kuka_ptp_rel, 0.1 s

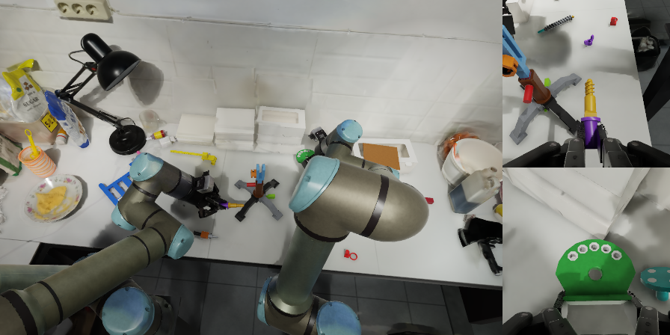R joints 71 -70 114 -145 -74 -233, 607 -260 69, 27 19 -94, 58 -81 0, 64. L joints 56 -109 142 -151 -115 -129, 334 69 186, 10 -58 -81, -99 -2 -11, 15. Camera -96 -38 1053, 56 2 -83, 6 -100 2

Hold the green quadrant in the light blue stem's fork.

R: PTP_REL {A1 0.00, A2 -0.24, A3 -0.34, A4 1.28, A5 0.22, A6 1.15}
R: GRIP(23.6)
L: GRIP(0.0)
